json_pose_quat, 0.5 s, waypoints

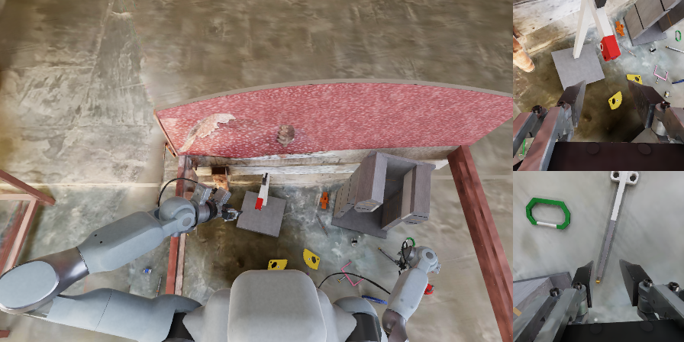R 242 -638 88, 15 -11 -98, -87 46 -18, 30. L 369 99 496, 28 -50 -82, -55 -79 29, 48. Camera 53 30 1549, 40 -1 -91, -1 -100 0
{"right": {"position": [0.242, -0.638, 0.088], "rotation": [0.034, -0.513, 0.853, -0.087], "gripper": 0.030}, "left": {"position": [0.369, 0.099, 0.496], "rotation": [0.212, 0.921, -0.248, 0.211], "gripper": 0.048}}

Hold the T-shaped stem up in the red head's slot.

{"right": {"position": [0.210, -0.683, 0.073], "rotation": [-0.003, -0.424, 0.906, 0.003]}, "left": {"position": [0.368, 0.098, 0.496], "rotation": [0.213, 0.921, -0.248, 0.211], "gripper": 0.049}}
